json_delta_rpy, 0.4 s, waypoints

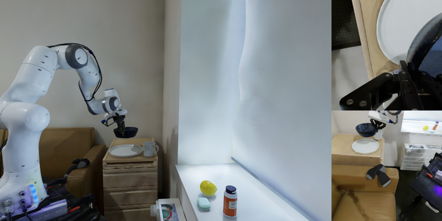R 658 194 129, 32 -1 -95, 75 61 25, 10. Camera -213 -853 482, 79 60 -13, 61 -79 1

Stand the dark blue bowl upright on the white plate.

{"arm": {"position": {"x": 1.7, "y": 9.3, "z": -2.0}, "rotation": {"roll": 0.2, "pitch": -1.8, "yaw": 1.2}, "grip": 0.00}}
